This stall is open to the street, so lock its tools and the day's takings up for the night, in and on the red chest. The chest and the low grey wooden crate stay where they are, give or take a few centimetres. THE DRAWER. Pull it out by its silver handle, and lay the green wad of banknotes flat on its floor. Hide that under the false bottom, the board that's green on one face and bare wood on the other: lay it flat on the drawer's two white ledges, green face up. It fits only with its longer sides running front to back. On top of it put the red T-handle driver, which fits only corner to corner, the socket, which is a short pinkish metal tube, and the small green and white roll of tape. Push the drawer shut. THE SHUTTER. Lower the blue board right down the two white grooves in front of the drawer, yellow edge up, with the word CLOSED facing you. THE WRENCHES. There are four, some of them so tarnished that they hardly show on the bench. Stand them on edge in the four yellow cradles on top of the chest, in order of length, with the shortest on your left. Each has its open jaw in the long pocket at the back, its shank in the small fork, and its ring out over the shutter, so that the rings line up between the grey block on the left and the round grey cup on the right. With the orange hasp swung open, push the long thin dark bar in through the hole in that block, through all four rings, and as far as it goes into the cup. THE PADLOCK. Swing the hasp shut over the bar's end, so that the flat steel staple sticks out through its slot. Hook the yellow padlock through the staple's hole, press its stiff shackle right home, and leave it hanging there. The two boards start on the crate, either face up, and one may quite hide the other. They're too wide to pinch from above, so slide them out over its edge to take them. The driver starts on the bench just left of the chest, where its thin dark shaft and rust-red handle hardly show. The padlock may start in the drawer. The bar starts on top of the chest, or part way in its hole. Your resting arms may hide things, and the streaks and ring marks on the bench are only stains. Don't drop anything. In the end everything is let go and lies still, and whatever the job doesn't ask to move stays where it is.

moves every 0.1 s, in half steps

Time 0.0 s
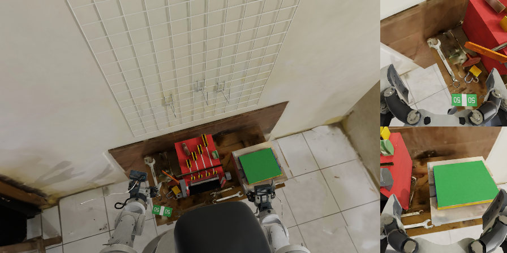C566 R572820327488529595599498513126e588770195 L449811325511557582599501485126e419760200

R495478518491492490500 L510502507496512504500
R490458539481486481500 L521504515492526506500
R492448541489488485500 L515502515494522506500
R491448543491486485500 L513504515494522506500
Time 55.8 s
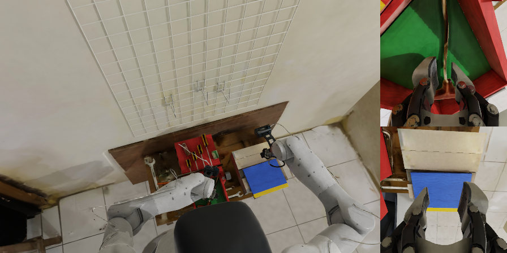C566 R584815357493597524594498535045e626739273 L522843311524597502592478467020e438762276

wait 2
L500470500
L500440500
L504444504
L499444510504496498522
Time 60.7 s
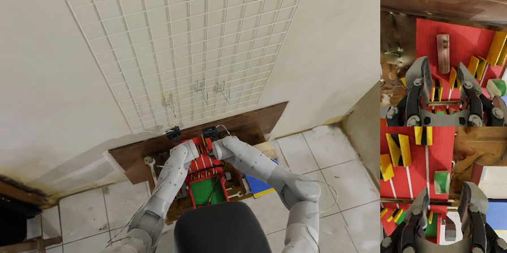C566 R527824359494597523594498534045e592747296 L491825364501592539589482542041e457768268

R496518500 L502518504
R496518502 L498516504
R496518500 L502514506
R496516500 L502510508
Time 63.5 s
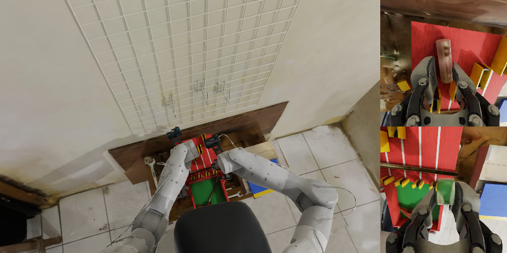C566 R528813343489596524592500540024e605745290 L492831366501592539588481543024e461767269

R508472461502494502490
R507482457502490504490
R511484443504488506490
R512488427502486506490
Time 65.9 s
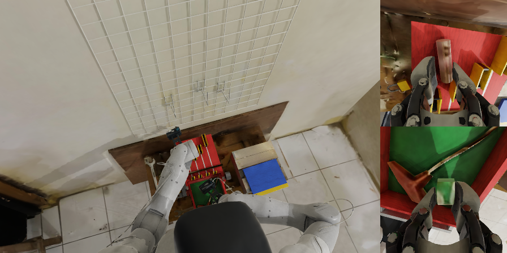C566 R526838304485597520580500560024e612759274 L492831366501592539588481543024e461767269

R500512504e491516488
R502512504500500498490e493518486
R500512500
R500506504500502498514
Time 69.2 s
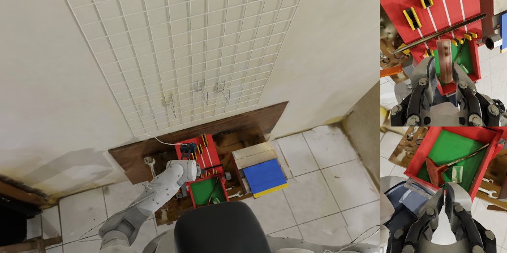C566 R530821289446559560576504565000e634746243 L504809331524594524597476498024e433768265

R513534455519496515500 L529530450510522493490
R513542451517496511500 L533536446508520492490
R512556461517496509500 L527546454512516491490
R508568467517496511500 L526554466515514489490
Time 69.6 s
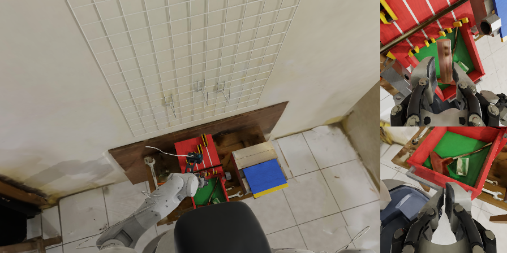C566 R533828282439544566574502567000e632749239 L510815324533590529594471482024e431771255

R510578471519496511500 L524564463515512489490
R507550480510498505500e477536477 L516572473510506497490
R503522488e491512483 L509572477504502504490
L507552490
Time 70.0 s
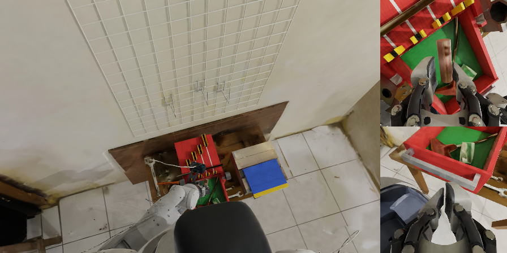C566 R534837279436535569573499568000e628756236 L514829319537586535592470474024e431773246

R498500498 L506540492497500510490
R496500498 L502536498491498517490
R496500498 L504530500491500515490
R496500496 L502524504495500510490
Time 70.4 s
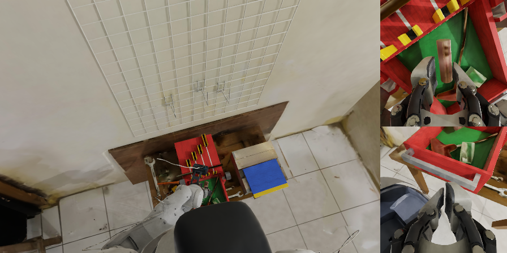C566 R534837279436535569573499568000e628756236 L514836318529591531595478476024e435774248

R498500498 L500514502496500506490
L502510500
L502512502500498502490
L502514500
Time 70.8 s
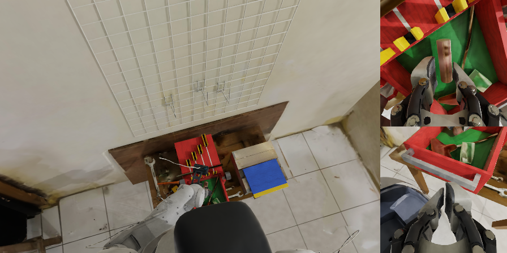C566 R534837279436535569573499568000e628756236 L514839318527592530595480477024e437774250

L502514500498500502490
L502514500
L502510500
L502504500500500500514
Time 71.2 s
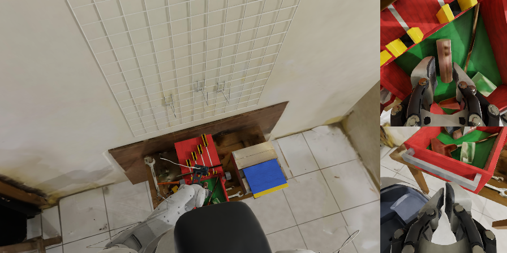C566 R534837279436535569573499568000e628756236 L514842318525592529595481477024e438774250

L504502500500500500508
L504500500500500500506
hold
hold
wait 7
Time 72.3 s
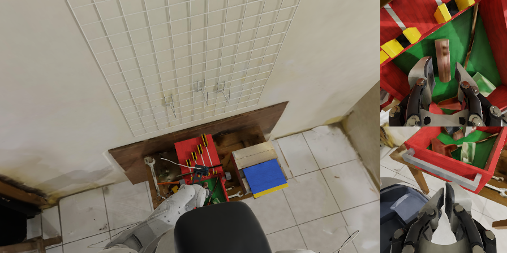C566 R534837279436535568573499568000e628757236 L514842318526592529595481477032e437774249

L500470500507502490500
L502438502515504477500
L498444500513502479500
L492450506509508485500
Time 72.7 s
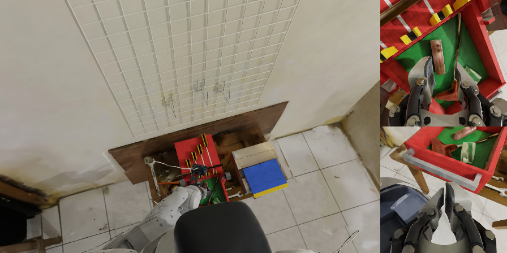C566 R534837279436535568573499568000e628757236 L515832318537586535592471473032e432774246

L495444510509518487500
L488448527510526495500
L488460533506534504500
R497500512 L486466539506536508487
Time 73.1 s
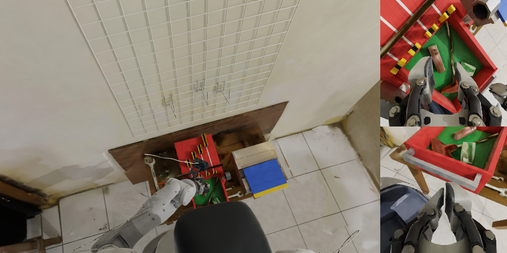C566 R534837279436535568573500568000e628757236 L514823322546584529583471453029e427771251

R491500525 L486472539506534508487
R490500539 L486480537504534508492
R491500543 L486484535504536508500
R489500553 L484488537505536510500
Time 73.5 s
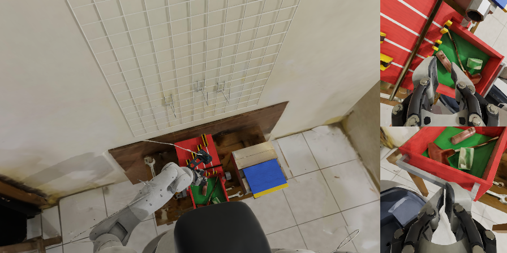C566 R531838285436536568573500569000e627758238 L513819328549585519569476432019e425766262

R488500561 L484490537505536510500
R484496571 L486494537504536508500
R484496575 L488498535504536508500
R483496579 L488504533504536508500
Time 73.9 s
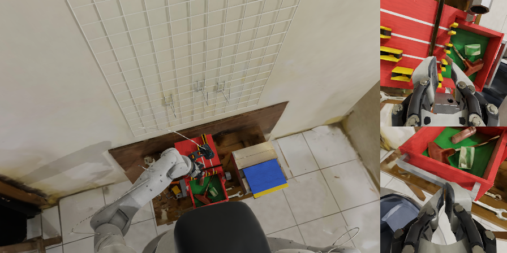C566 R528838295436536568573500569000e625760241 L510818334548587510552481416019e426762271

R483496579 L490506533502534508500
R483498579 L490510535502534508500
R483498579e479520515 L490512535504536508500
R485496577e479518515 L493508522502520504500
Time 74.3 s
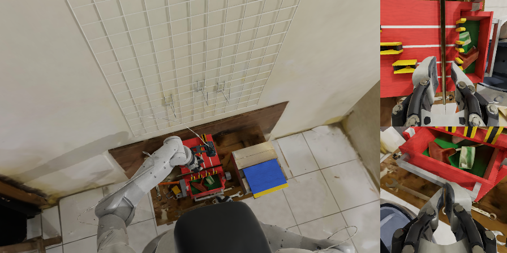C566 R524838312436536568572500569000e621764246 L508820340545589500528486405019e430756281

R488496569 L496504508
R493496551
R495498542
R494498536 Le494492506
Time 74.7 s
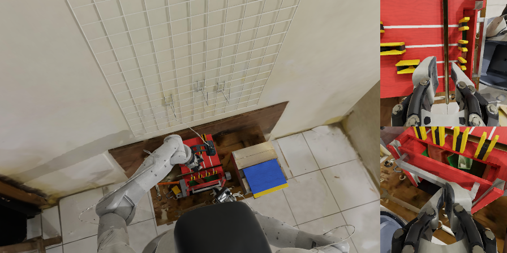C566 R522838321436535568573500569000e618766249 L508820341545589499527486405019e431756282

R496498530 Le494492506
R497498524 L494500502
R497498522 L496500502
R497498522
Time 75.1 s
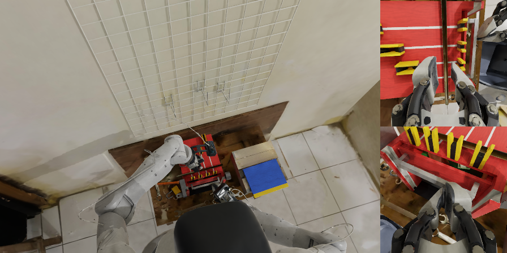C566 R521838324436535568573500569000e616767251 L508820341545589499526486405019e430755283

R499498518
R499498516
R499498518
R497498520
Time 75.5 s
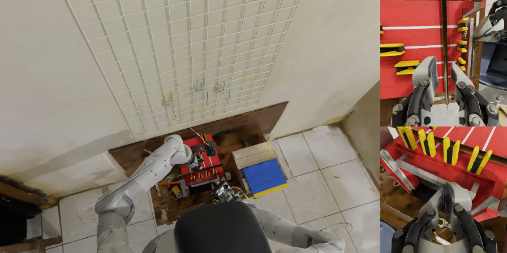C566 R520838327436535568573500569000e615767252 L508820341545589499527486405019e430755283

R499498516
R501498510
R502498506
R502498506
R502498506
R502498506
R502498506
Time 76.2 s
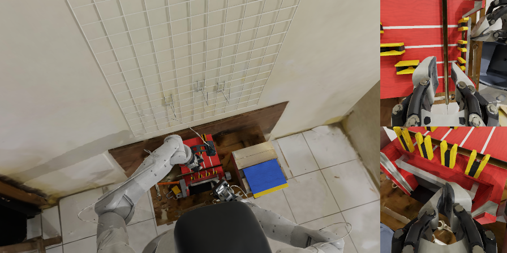C566 R520838328436535568573500569000e615768252 L508820341545589499527486405019e430755283

R500500504
hold
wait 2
L508518500
L516532499
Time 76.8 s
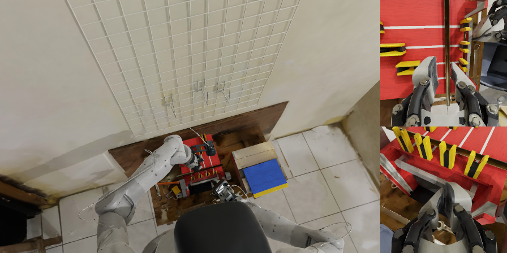C566 R520838328436535568573500569000e615768253 L508822342545589500527486405019e431755283

L520534495
L518528495
L512520495
L510516495
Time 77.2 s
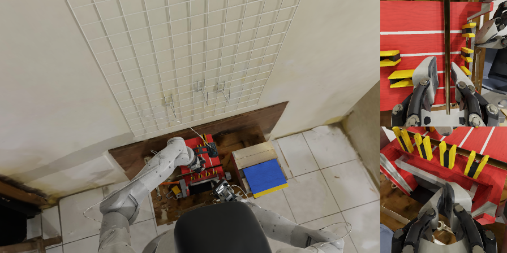C566 R520838328436535568573500569000e615768253 L511827341545590500527486405019e434756283

L512514495
L512514495
L510514495
L510516495
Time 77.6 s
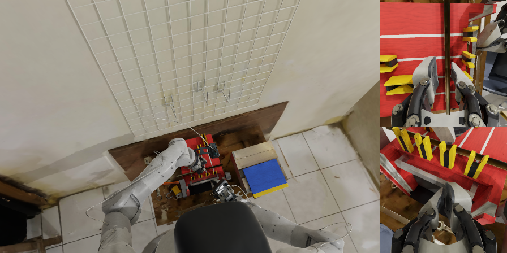C566 R520838328436535568573500569000e615768253 L512830341545589500527486405019e436756283

L510514495
L508508496500502500481
L506504496500502500482
L504502498500502500492
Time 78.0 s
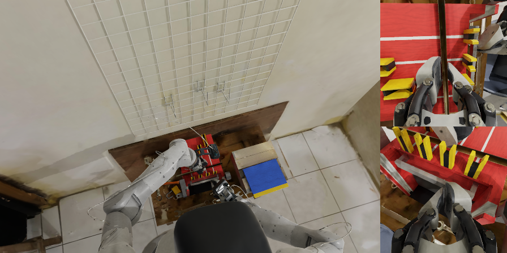C566 R520838328436535568573500569000e615768253 L513831341545590500527486405008e437756283

L504502498500502500494
L504502496500500500494
L504502496500500500494
L504502496
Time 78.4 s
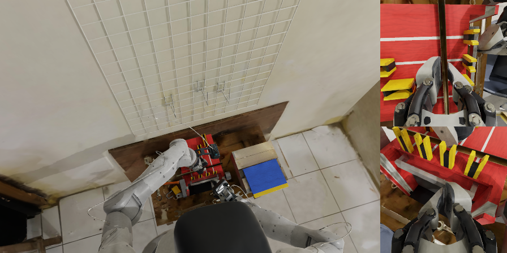C566 R520838328436535568573500569000e615768253 L513831341545589500527486405008e437756283

L504502496
L504502496
L502502496
L502502496
L502500496
L502500496
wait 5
R508496494 L500494500
R515492487 L500490500
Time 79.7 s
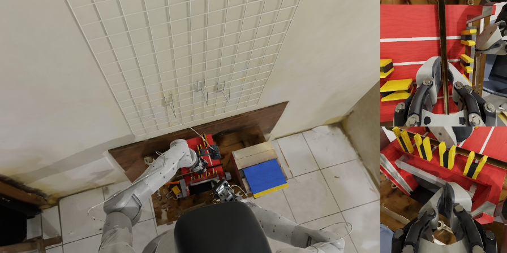C566 R521837328436535568573499568000e615767252 L513831340544590499527486405008e437757283

R517492483 L500488502
R513494481 L500486506
R509494483 L500486506
R509496485498500498500 L498486506
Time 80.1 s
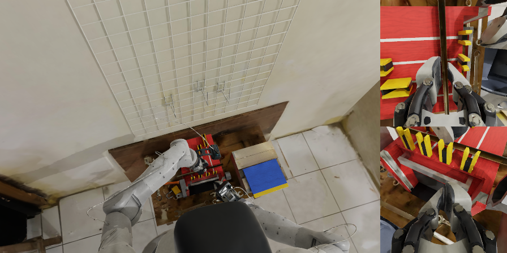C566 R523835326436535569573499568000e618765251 L513829340544590499527486405008e436757283

R509496485 L498486506
R509496485 L498486506
R505500488 L500490506
R502500492 L500492508
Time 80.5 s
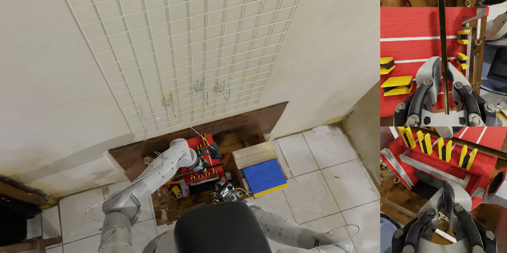C566 R525835325437536568573499568000e620764250 L513828340544590499527486405008e436756283

R500500494 L500494508
R500502494 L500494506
R500502494 L500496506
R500502494 L500496506
R500502494 L500496506
R500502494 L500494504
R500502494 L500494506
R500502496 L500496504
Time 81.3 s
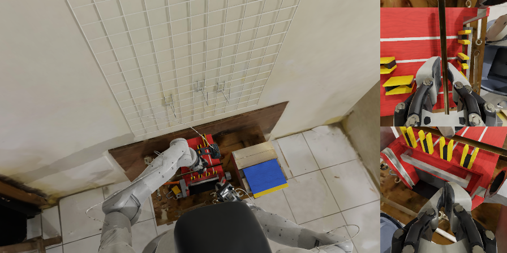C566 R525835324436536568573499568000e620764250 L513828340544590499527486405008e436756283

L500496504
L500498504
L500498504
L500496504
L502496502
L502496502
L500496502
L500496502
L500498504
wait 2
L502496502
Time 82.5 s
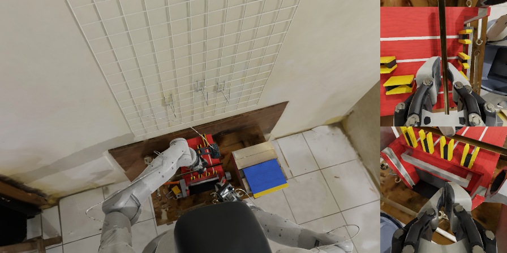C566 R525835324436536568573499568000e620764250 L513828341544590499527486405008e435756283

L502496502
L500496502
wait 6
R508500498508500492530 L486474495500502500494
R514502493515500483530 L471450486
R513504489515500481523 L465444488500504500494
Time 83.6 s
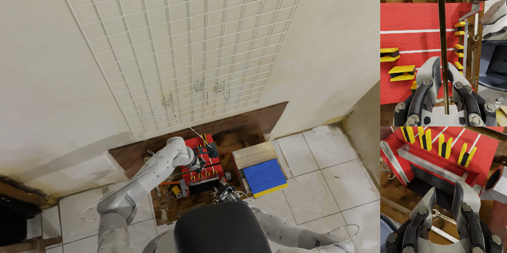C566 R527835323440536571573489568027e620763249 L509821339544590498526486404008e430755282

R515504487515498479506 L457464477
R517502487517498479500 L444478469
R515502489515500481500 L444490467
R515502487515498483500 L444494465
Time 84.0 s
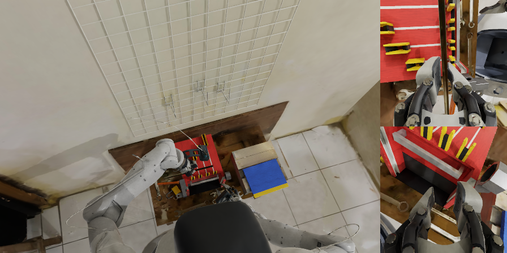C566 R530835321444535575569470565030e621762249 L499816334545589498524486404008e419754277

R519502485517498481500 L442496461
R521504485517500481500 L438500462
R521504485515498481500 L440500462e438478466
R523504483517498481500 L440500462e438474464
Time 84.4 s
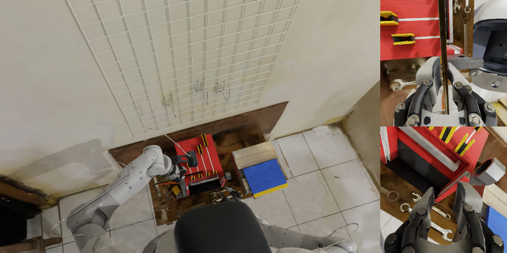C566 R534835319448533579563452561030e622762248 L487816327545589498525486404008e408752270

R527502484517498481500 L436502462
R527506482517498481500 L439500458
R533506482517498481500e507498478 L437498460
R533506480517498483500e506498472 L440500462
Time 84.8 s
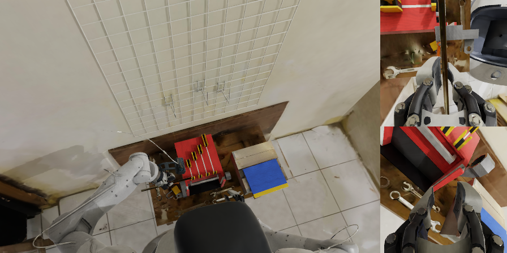C566 R538835315450529582556438556030e623761246 L476815320545590498525486404008e398747262

R541506484517500483500 L440500462
R541506484519500481500 L437500460
R541506482519498481500 L438500462
R551508475521496479500 L450514467
